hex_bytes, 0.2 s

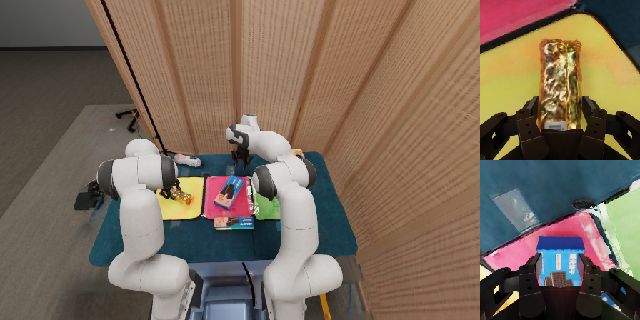R 6 966 739, -15 94 -31, 89 -1 -46, 44. L -377 1047 589, 46 87 -20, -41 1 -91, 54. Camera 1087, 0 78 63, 100 0 0

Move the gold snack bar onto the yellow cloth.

8008008008008008007877F67FA803800800800155
